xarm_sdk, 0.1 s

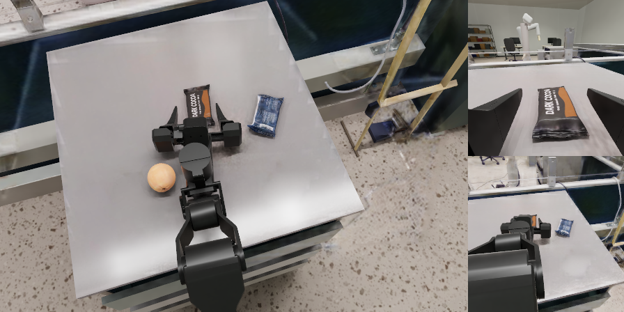R 606 39 43, 100 -2 -6, -2 -100 0, 86. Camera 153 0 764, 42 -4 -91, -11 -99 -1
arm.set_servo_cartesian([606.1, 39.4, 42.7, -175.8, -86.4, -5.3])
arm.set_gripper_position(850)

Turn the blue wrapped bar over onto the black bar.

arm.set_servo_cartesian([606.9, 39.1, 45.3, -172.2, -86.7, -9.0])
